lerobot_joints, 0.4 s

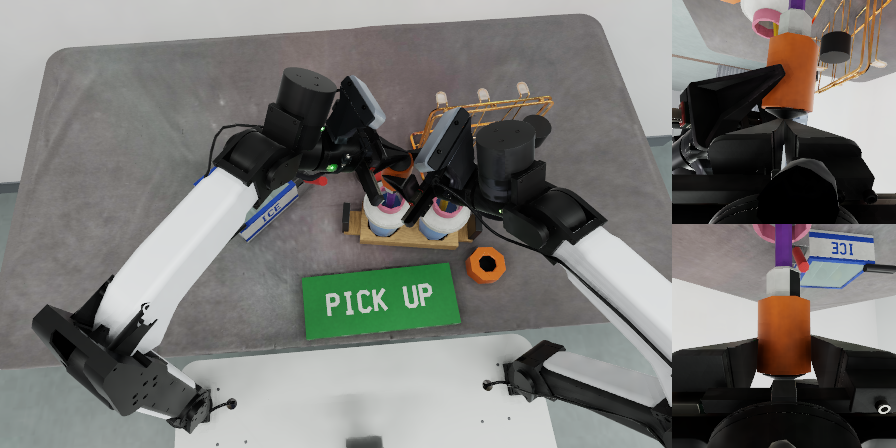R joints 27 73 62 -22 -19 -12, 321 -76 249, 56 66 -51, -76 65 1, 42. L joints -38 99 97 -33 36 16, 321 -78 286, 13 -87 -48, 97 22 -13, 0. Camera 35 33 796, 35 -2 -94, -8 -100 -1
{"right_j1.pos": 27.4, "right_j2.pos": 72.8, "right_j3.pos": 62.2, "right_j4.pos": -22.1, "right_j5.pos": -18.7, "right_j6.pos": -11.9, "right_grip.pos": 48, "left_j1.pos": -38.3, "left_j2.pos": 99.3, "left_j3.pos": 96.7, "left_j4.pos": -32.6, "left_j5.pos": 36.4, "left_j6.pos": 16.2, "left_grip.pos": 0}

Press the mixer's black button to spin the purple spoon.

{"right_j1.pos": 27.3, "right_j2.pos": 72.6, "right_j3.pos": 61.9, "right_j4.pos": -21.5, "right_j5.pos": -18.9, "right_j6.pos": -11.9, "right_grip.pos": 31, "left_j1.pos": -38.1, "left_j2.pos": 101.1, "left_j3.pos": 106.7, "left_j4.pos": -41.5, "left_j5.pos": 36.5, "left_j6.pos": 16.4, "left_grip.pos": 0}
